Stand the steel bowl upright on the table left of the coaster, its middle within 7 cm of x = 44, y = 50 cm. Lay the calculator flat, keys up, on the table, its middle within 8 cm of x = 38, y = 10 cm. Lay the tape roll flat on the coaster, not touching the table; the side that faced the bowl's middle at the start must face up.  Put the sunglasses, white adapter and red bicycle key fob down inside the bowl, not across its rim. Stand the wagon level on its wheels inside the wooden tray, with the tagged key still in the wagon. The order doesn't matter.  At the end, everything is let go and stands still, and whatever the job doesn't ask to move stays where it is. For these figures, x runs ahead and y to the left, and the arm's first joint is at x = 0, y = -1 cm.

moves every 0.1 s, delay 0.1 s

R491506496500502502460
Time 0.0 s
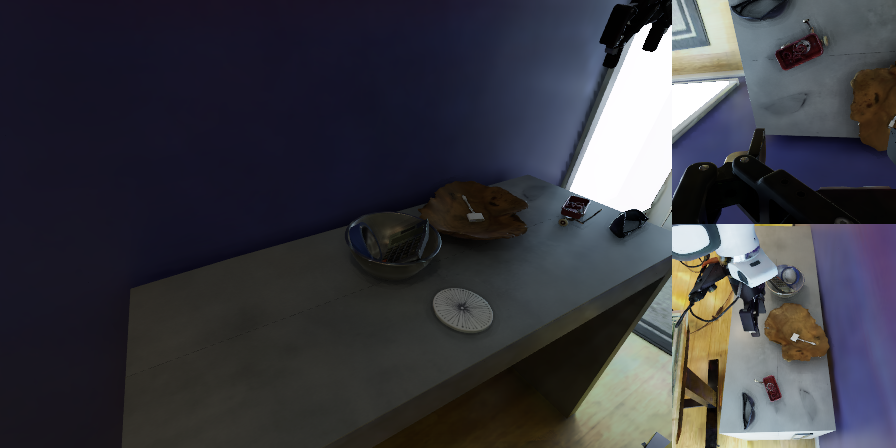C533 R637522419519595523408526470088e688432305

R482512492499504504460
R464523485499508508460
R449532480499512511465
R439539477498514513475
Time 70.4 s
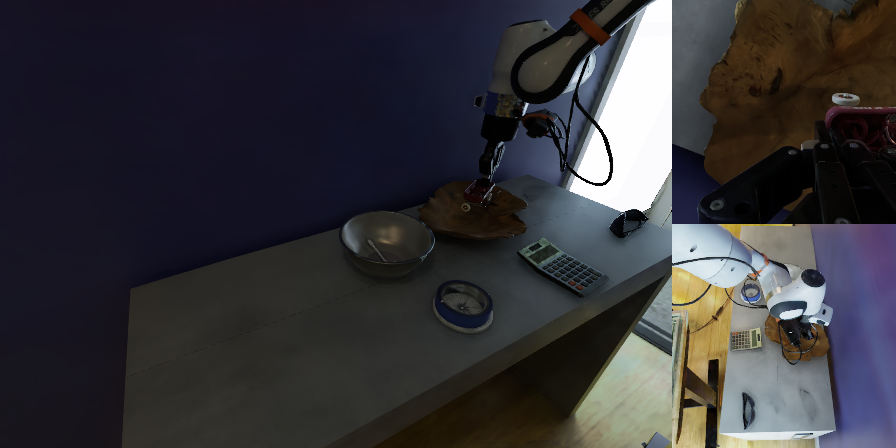C533 R594594438500600499438500421004e655457367

R499529498501499500497
R498527501
R497523502
R496519503
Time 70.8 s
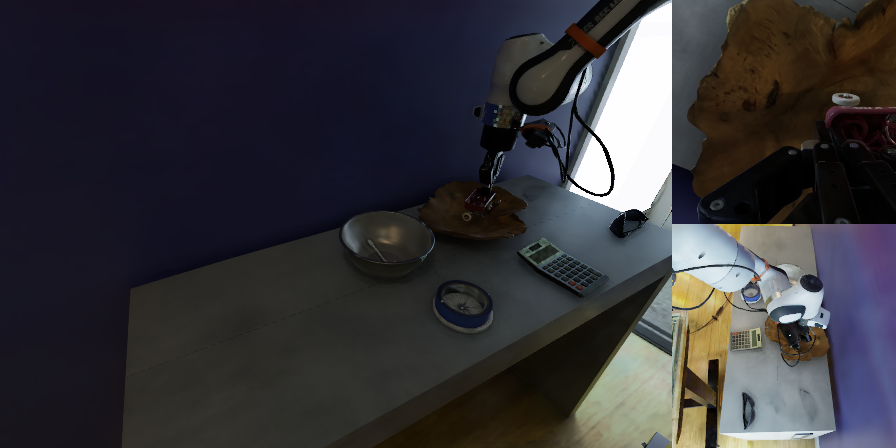C533 R595600436501600498439499421004e654459369

R496517505
R496515505
R496513506
R496511506
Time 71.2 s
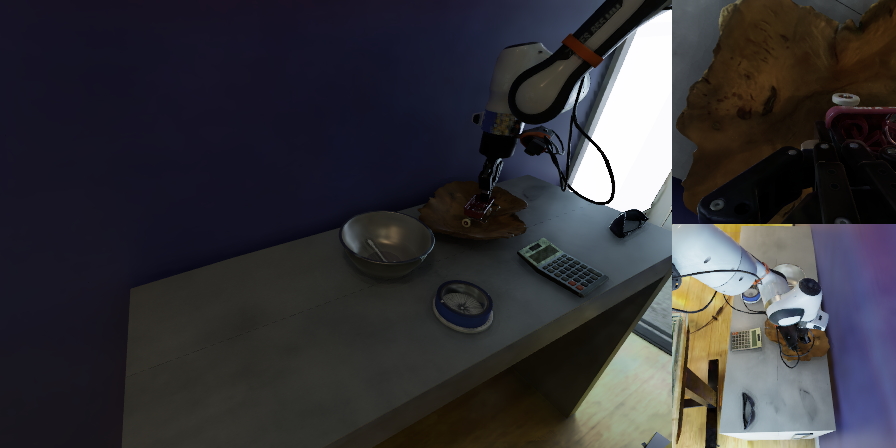C533 R595603436501600498440499420004e653461371

R496508507
R496507507
R496506507
R496506507
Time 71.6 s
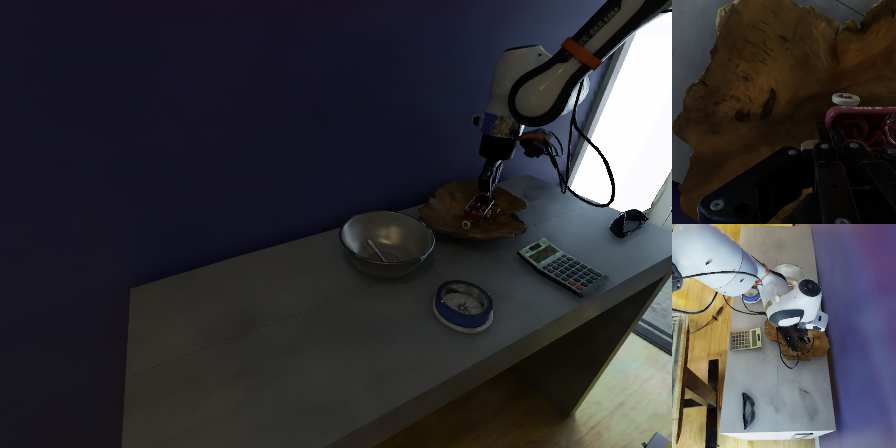C533 R595604436501600498440499420004e653461371

R497506506
R498504504
R498502502
hold
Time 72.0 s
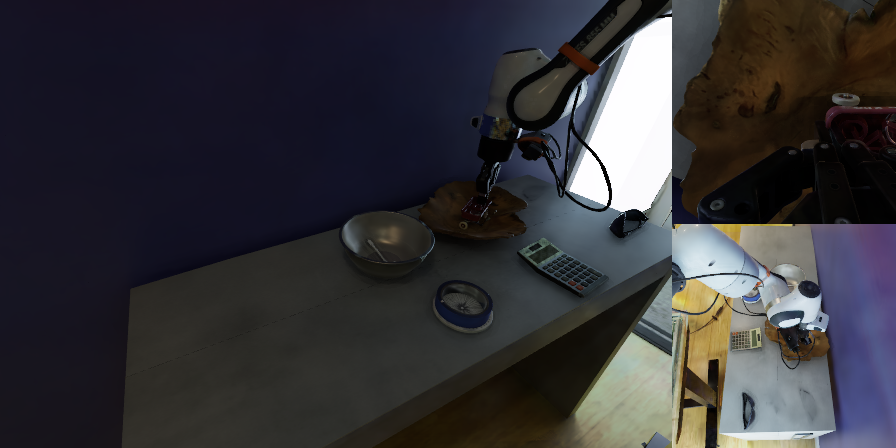C533 R594605437500600500439500420004e652462372

hold
hold
hold
R501500499499500500520
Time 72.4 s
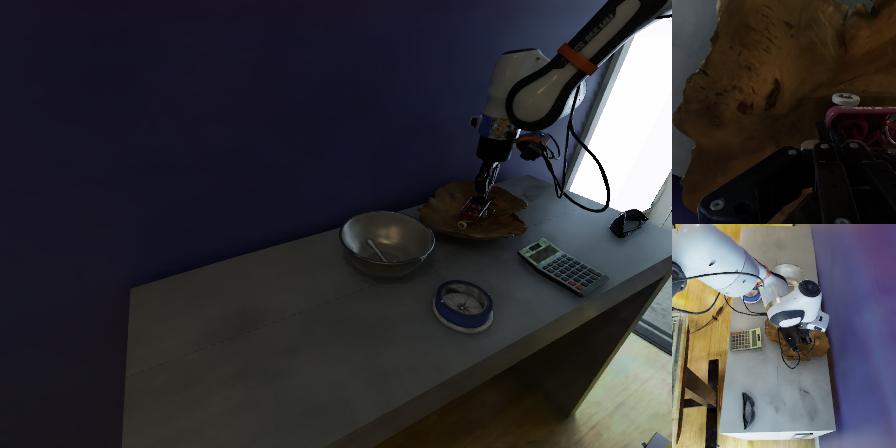C533 R594605438500600500439500421004e651463372

R501500499499500500520
R501500499499500500518
R501500499499500500508
hold
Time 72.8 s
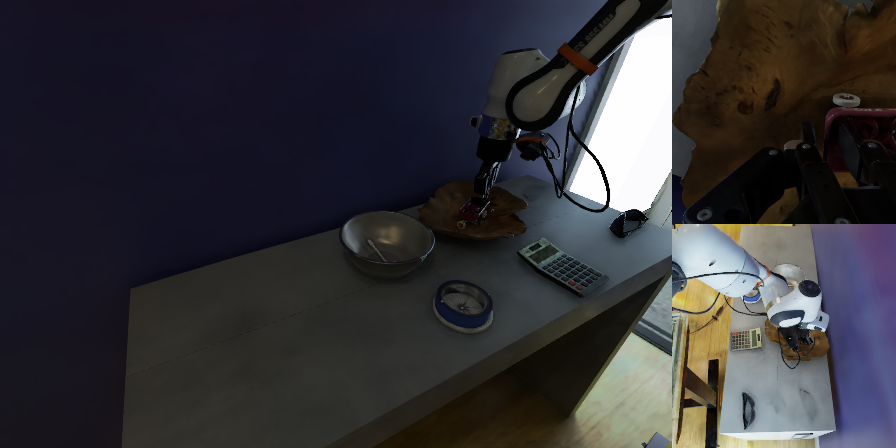C533 R594605438500600500439500421024e651463372

hold
hold
hold
hold
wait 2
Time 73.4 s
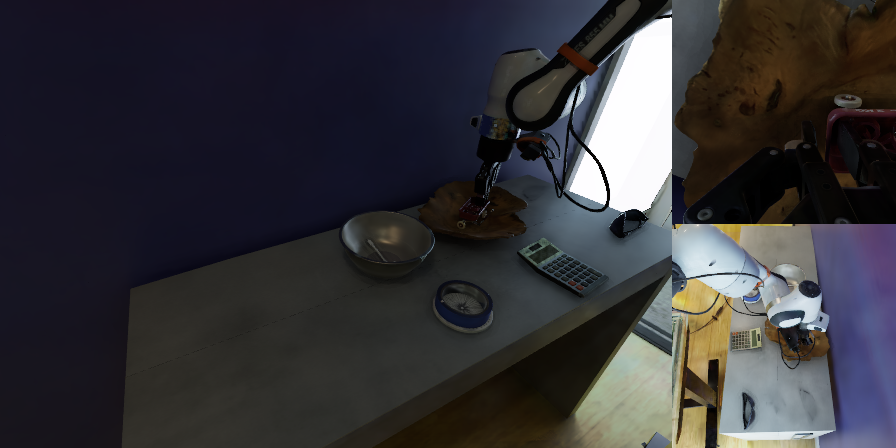C533 R594605438500600500439500421024e652463372

hold
hold
R499500499500516500500
R499501500500532500500
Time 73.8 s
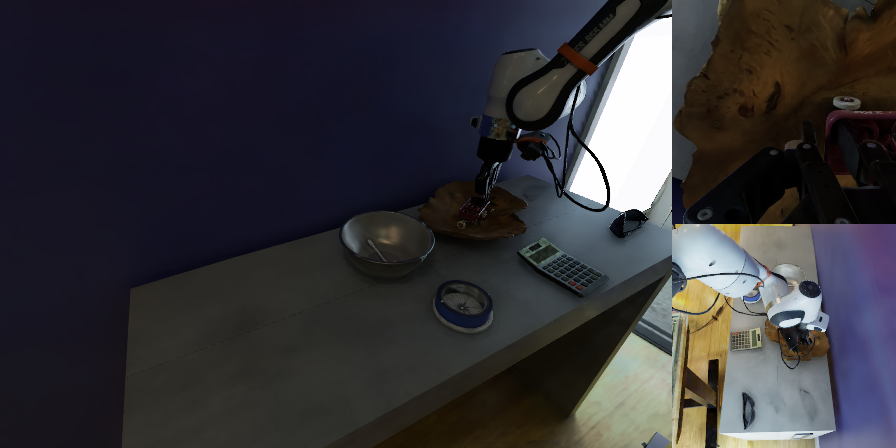C533 R594606437500600499438500422024e651463372

R500501500500545500500
R500501500501551499500
R499500500501537499500
R498500500502522499500
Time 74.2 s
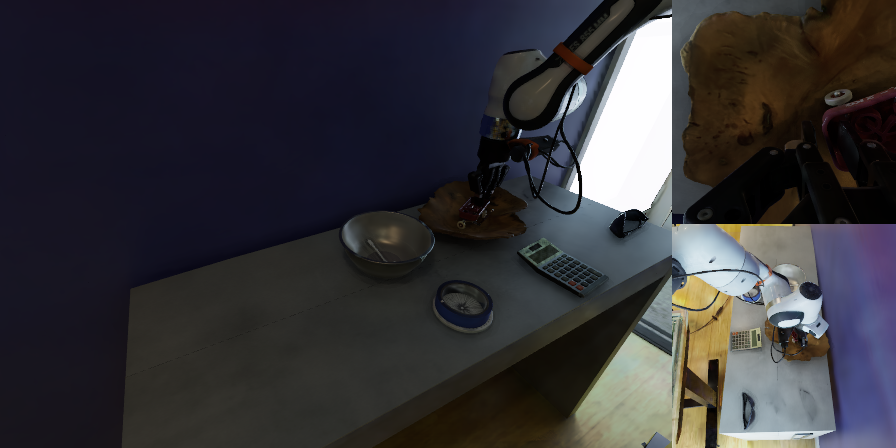C533 R594606437500600498412499452024e650463371

R499499501502511500500
R500499502502506500500
R501499503502504500500
R501499503502503500500
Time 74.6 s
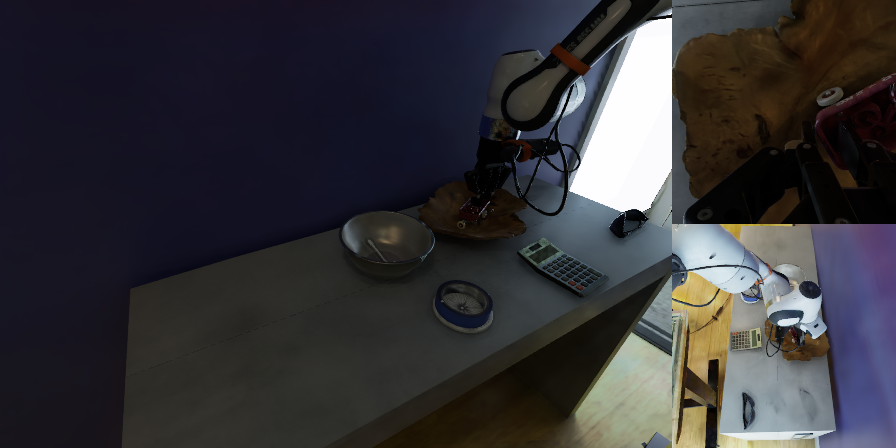C533 R594606437500600498407500463024e648463370

R500499502
hold
hold
hold
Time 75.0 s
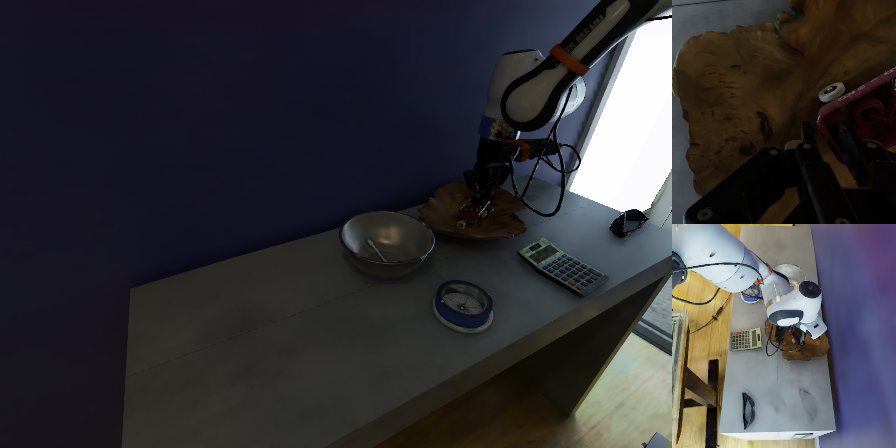C533 R594606438500600500406500465024e648463369

hold
R502500498
R502500498
R501500498
R501500498
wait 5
R500497499500492500500
R500495499500484500500
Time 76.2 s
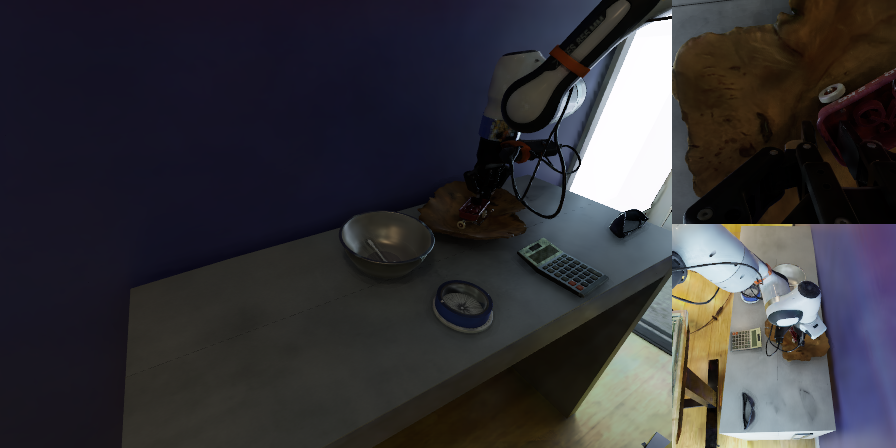C533 R594606437500600500406500465024e648463369

R500490499500478500500
R501486500500475500500
R500483498499473499500
R499481495499472499500
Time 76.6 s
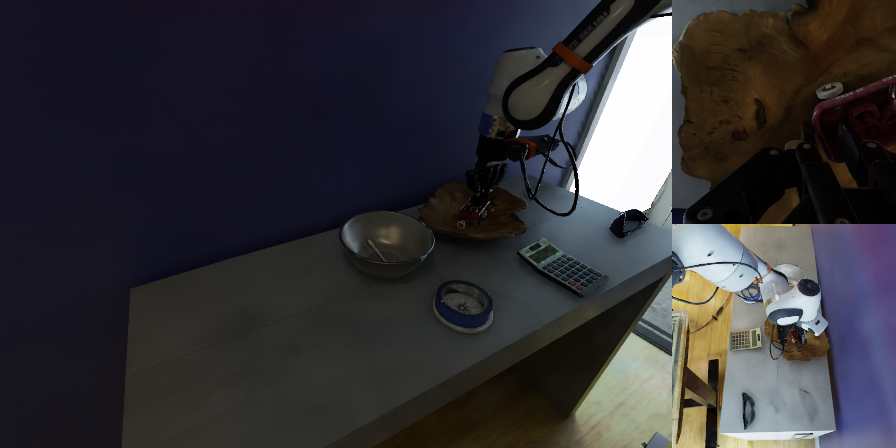C533 R593604437499600501414500448024e649462369

R490482485499472498500
R482483477499473498500
R478485473499476498500
R479486473499478498500
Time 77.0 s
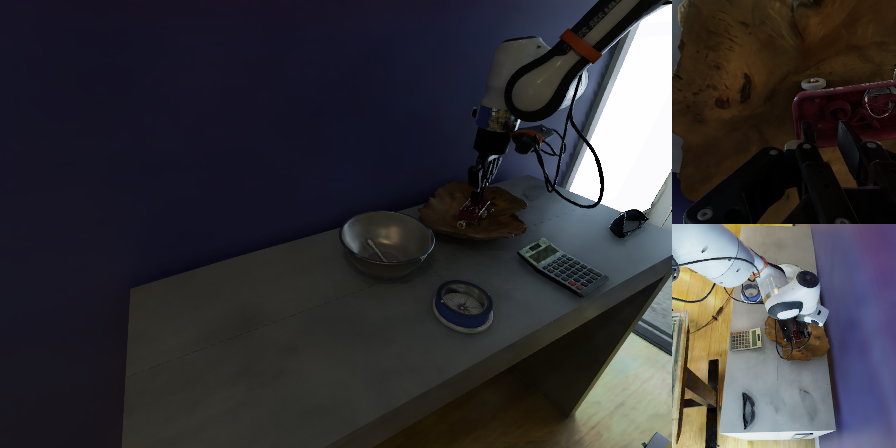C533 R588599434498600501430499428024e650459367

R489490482499484498500
R498494491499490497500
R504497497499494497500
R506498500499496497500
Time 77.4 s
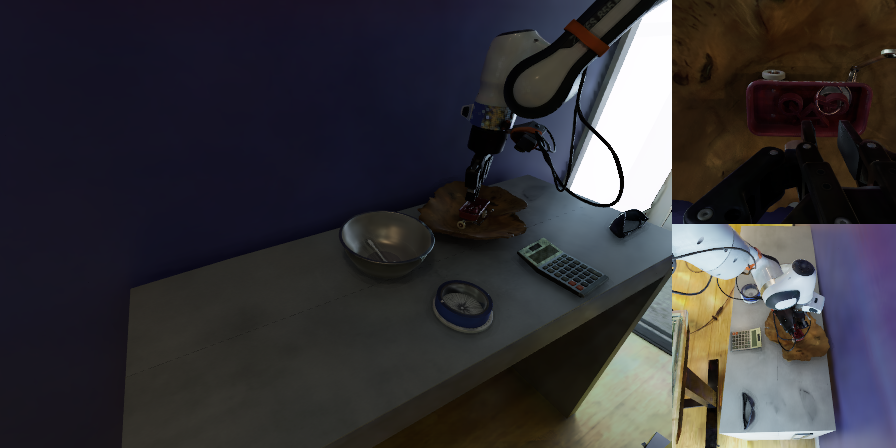C533 R582597428498600500441499420024e650457365

R506499501500497497500
R506498501500497498500
R504498502
R503498502
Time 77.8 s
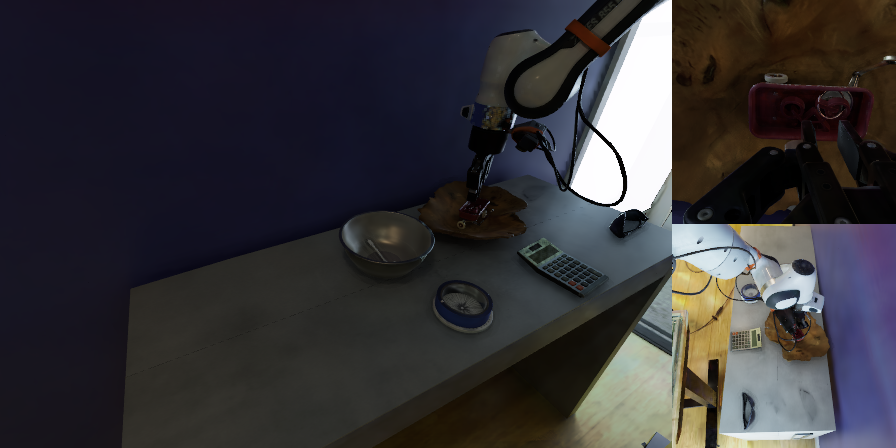C533 R583597428499600500443500418024e650457365

R502499501
hold
hold
R498500499
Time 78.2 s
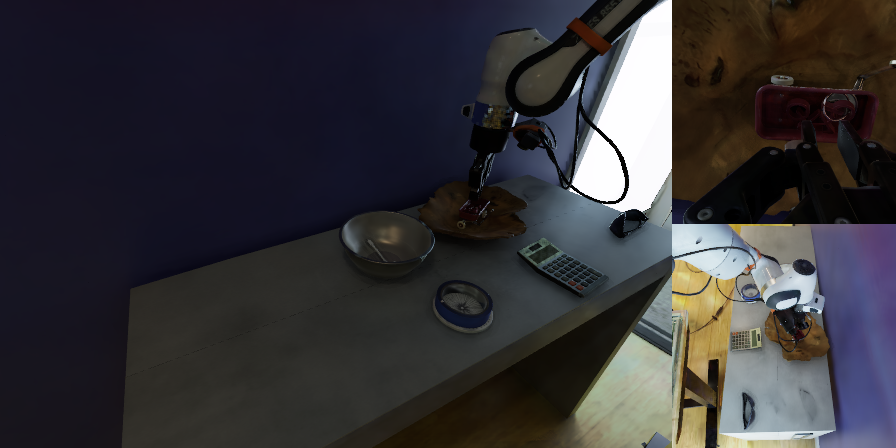C533 R584596428500600500443500418024e651457365

hold
hold
hold
hold
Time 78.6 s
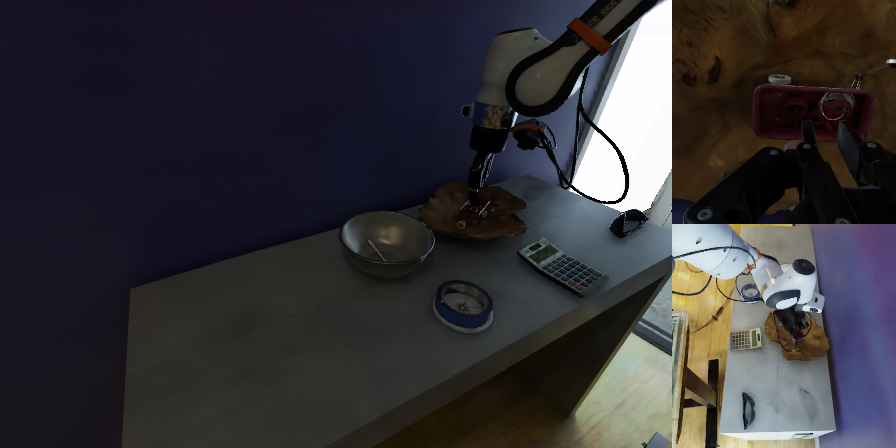C533 R584596428500600500443500417024e651457365

hold
R502506499500500500540
R505511497500500500540
R505515497500500500539
R504517498500500500529
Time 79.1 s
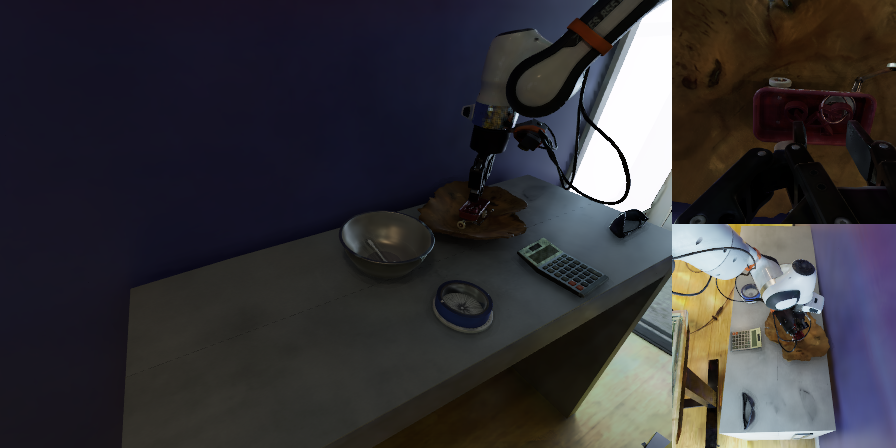C533 R585597427500600499443500418041e651457366

R501517500501500501520
R499518502501500501510
R498518503
R497518504
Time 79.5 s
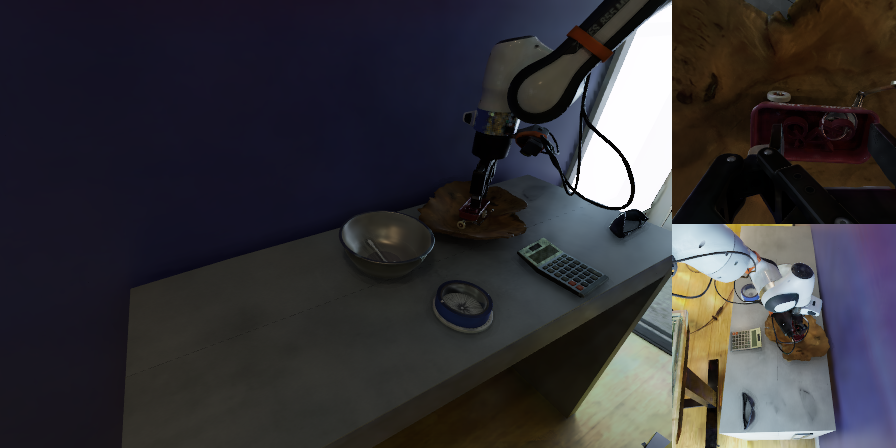C533 R586600426501600498444499417066e651458366

R497518505
R496518506
R496516506
R496515507
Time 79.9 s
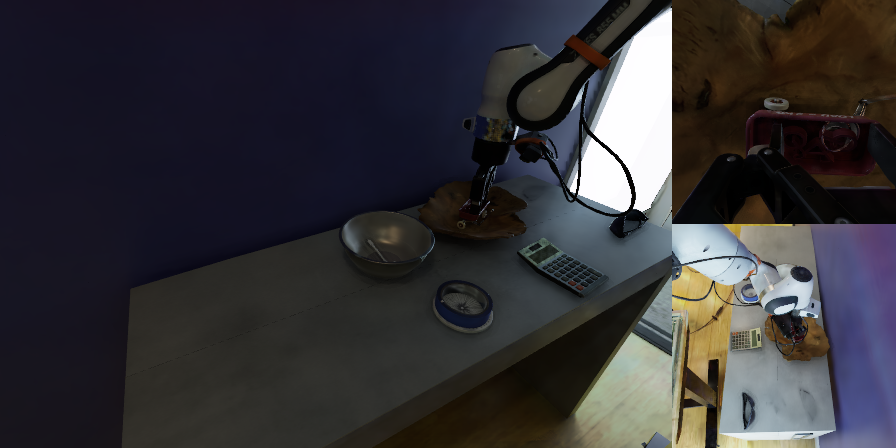C533 R587603425501600498444499417066e650460367

R496512508
R496510508
R495508508
R495508508
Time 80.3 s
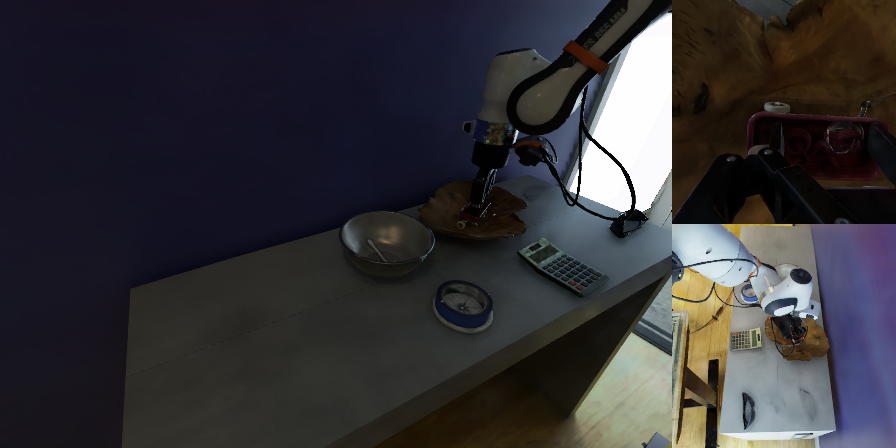C533 R587605425501600498444499417066e649461368

R495507506
R496506504
R496503502
R497500501
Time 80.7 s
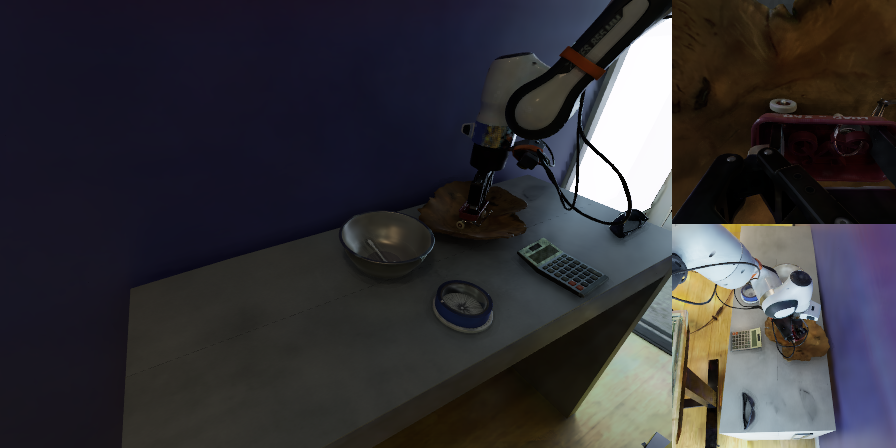C533 R586607427500600499444499417066e649462369

R499498501
R500498500
hold
R502499499
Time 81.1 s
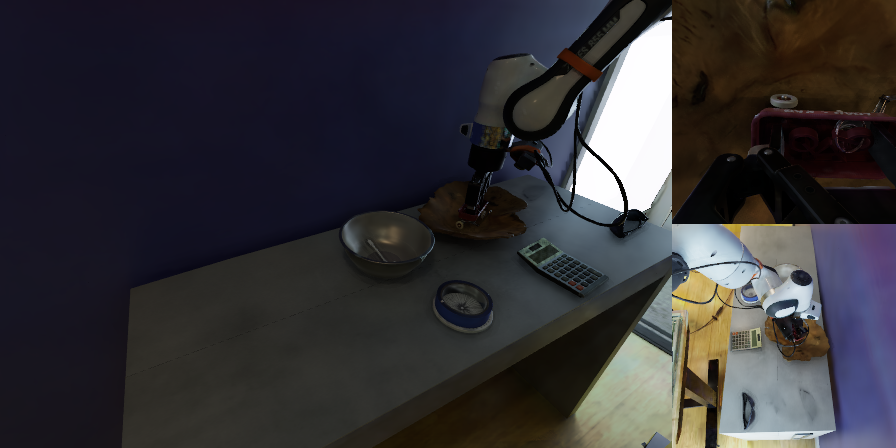C533 R585607427500600500443500418066e648462369

R502499499
R502499499
R501499499
R501499499
R501499499
R501499499
R501499499
R501499499
R501499499
R501499499
R501499499
R501499499
R501499499
R501499499500500500460
R501499499500500500460
R501499499500500500460
R502500498500500500460
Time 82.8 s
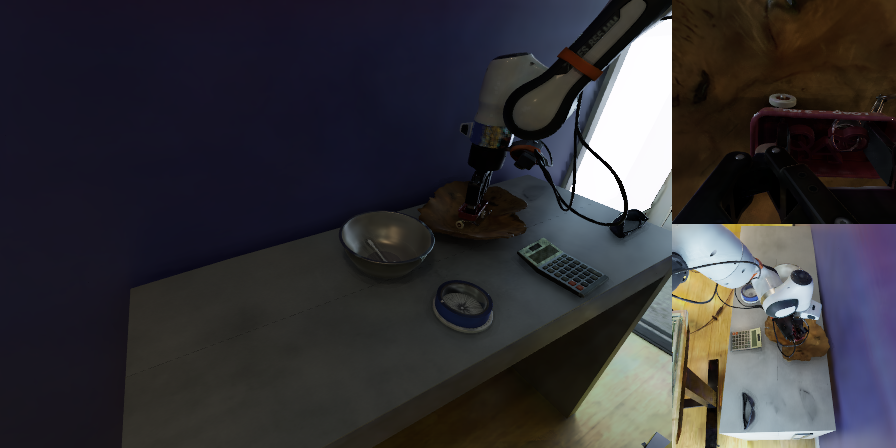C533 R585607427500600500443500418058e648462369

R501500498500500500460
R501500499500500500460
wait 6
R501498499
R501496499
R501492499
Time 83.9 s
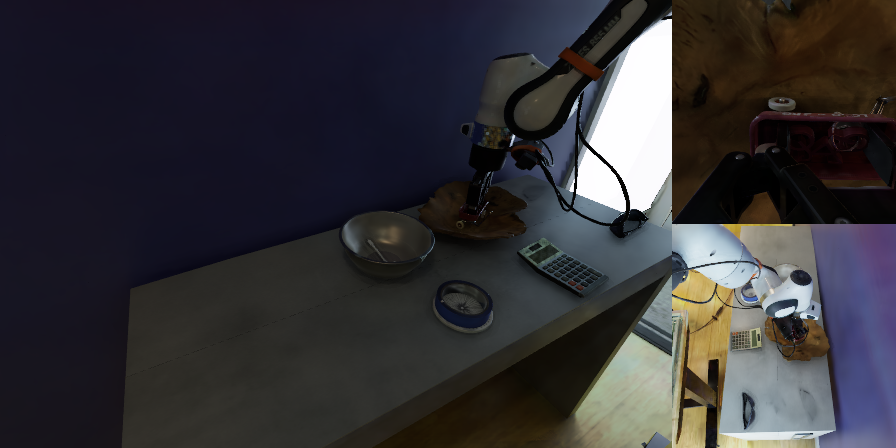C533 R586607427500600500444500417058e648462369

R501488500
R500485500
R500484500
R500480499
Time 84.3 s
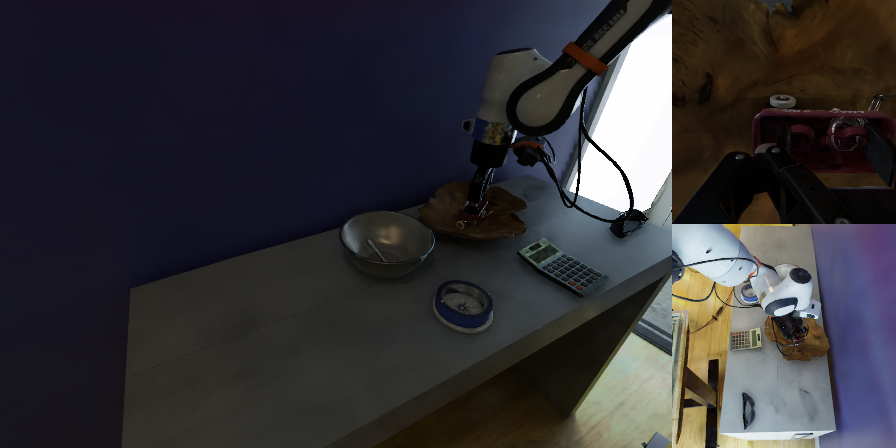C533 R586604427500600500444500417058e649460367

R500477499
R496465497
R493453495
R475459485498495501490
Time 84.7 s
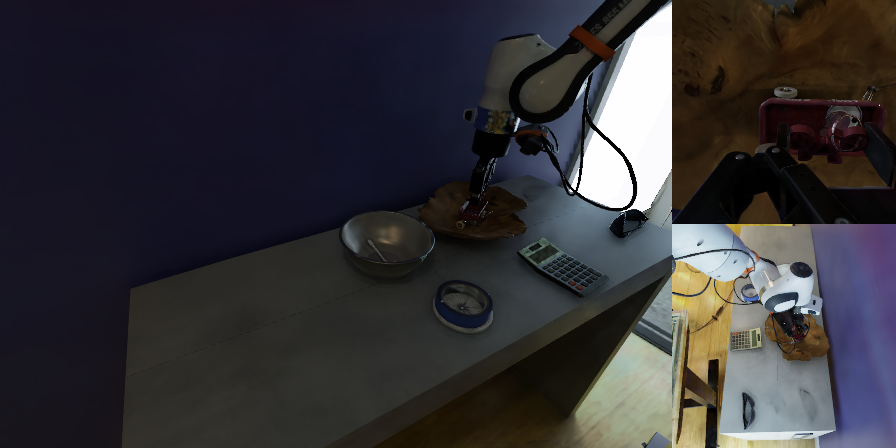C533 R586597427501600501444502417058e651457365

R458469475498489501490
R438486463498482501490
R425500458498478501490
R419508460498476500490
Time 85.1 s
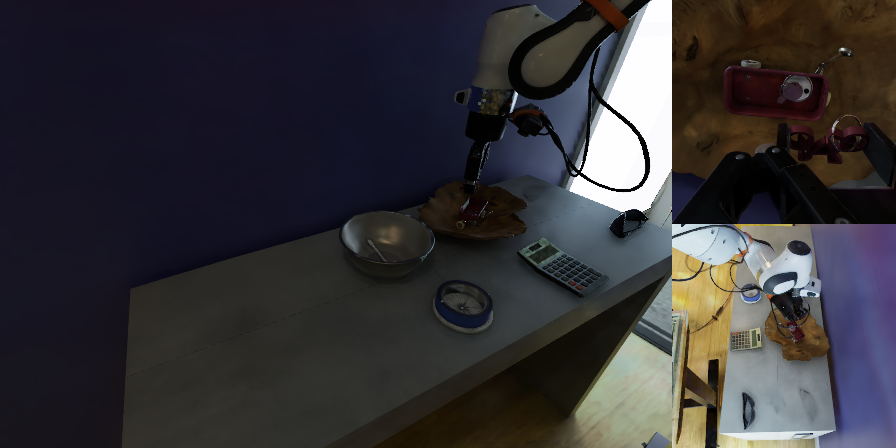C533 R575587419500600501452501412058e651453360

R418512464498476500490
R418515469499476500490
R419516472499477500490
R421516474498478500490
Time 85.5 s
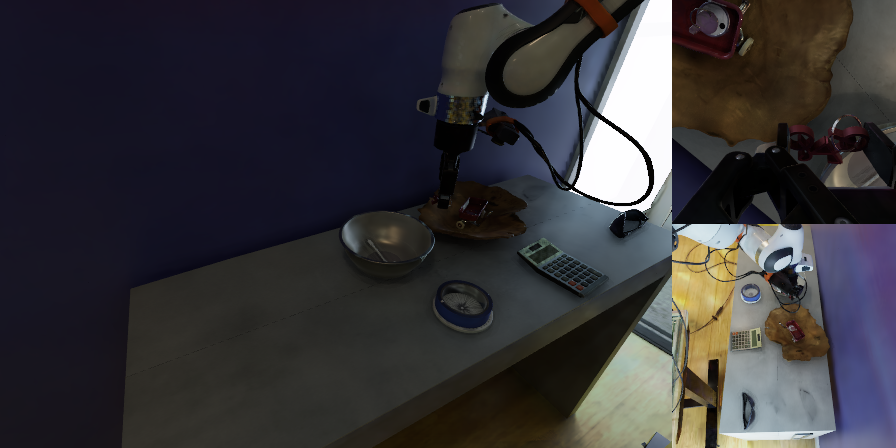C533 R554588404501600501474501404058e642457358

R423515475498479501490
R435514482498483501490
R447513488498486501490
R465511497498491500490
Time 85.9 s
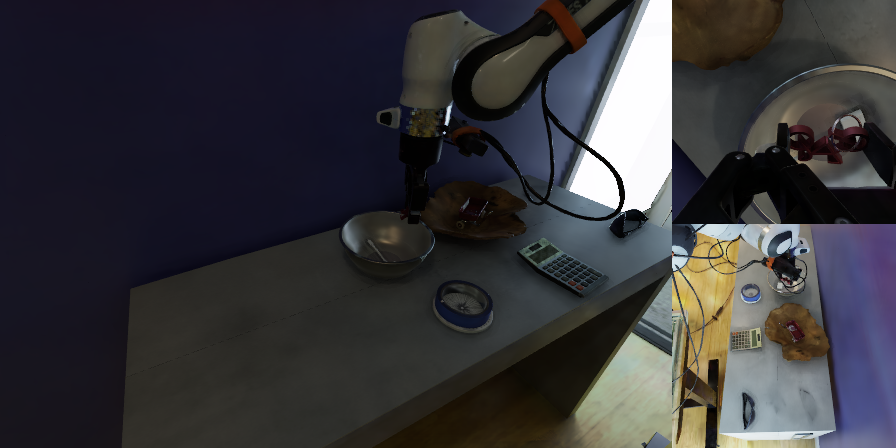C533 R536590394501600501492501400058e633465358

R477509503498494500490
R485507506498496500490
R488506506498497501490
R489505504
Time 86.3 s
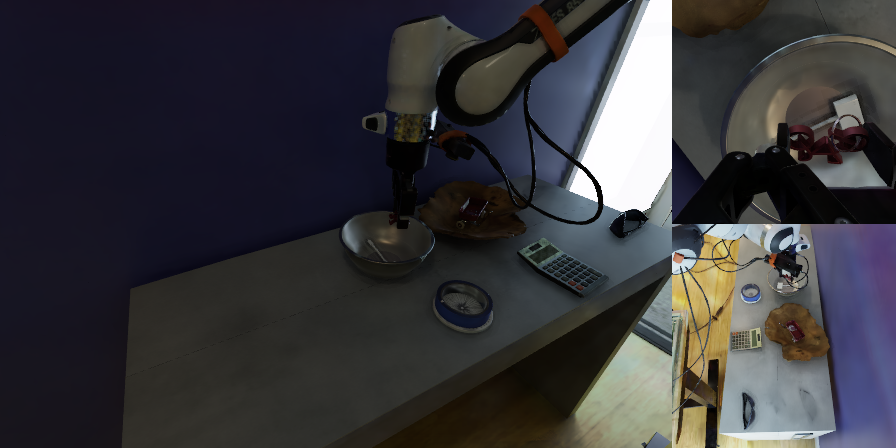C533 R531591393501600501497501400058e630469358

R490505503
R491505503
R493503502
R495501501
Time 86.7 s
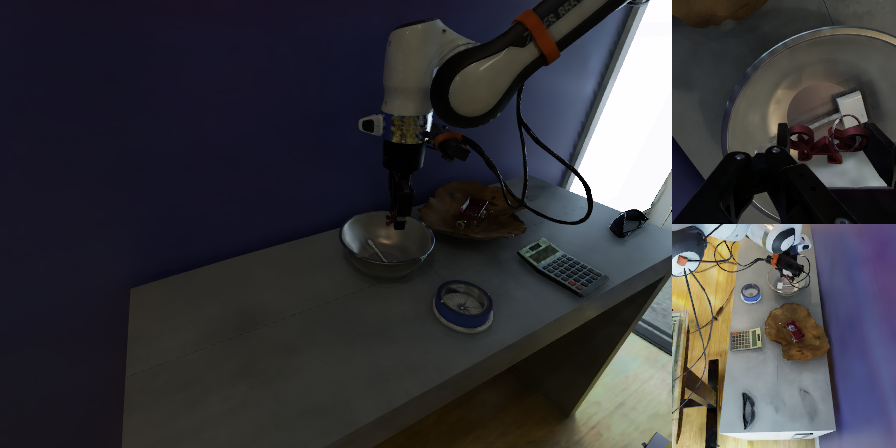C533 R530592394501600500499500400058e629471358

R497499500
R499498499
R501498499
R502499498
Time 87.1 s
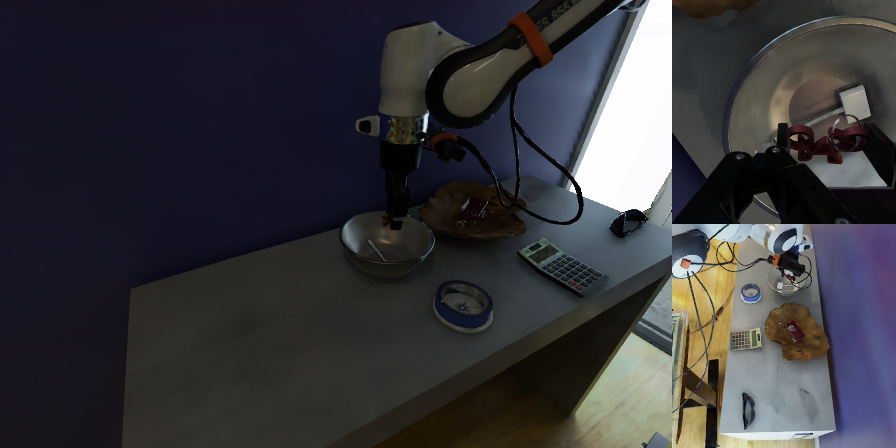C533 R528592394500600500499500400058e629473359

R502499498
R502499498
R502499498
R502499499
R502499499
R502499499
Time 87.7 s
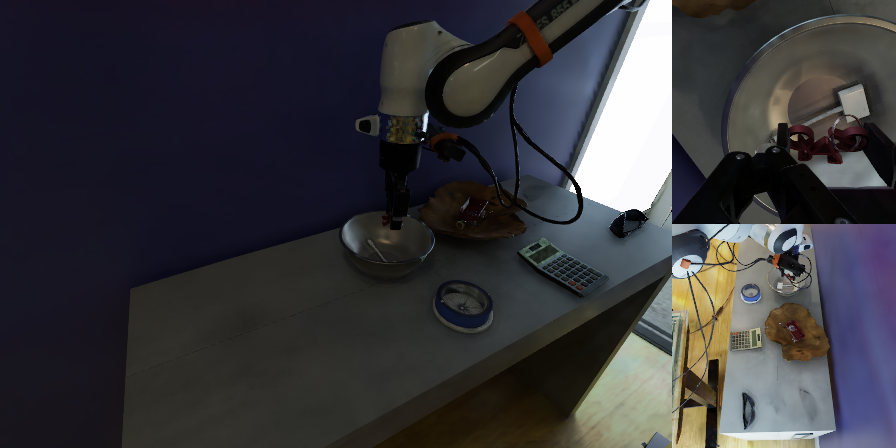C533 R528592394500600499499499400058e629473359

R502499499
R502499499
R502499499
R502499500
R502499500
R502499500
R503510499
R503522500
R503532500
R500540502
R496539504
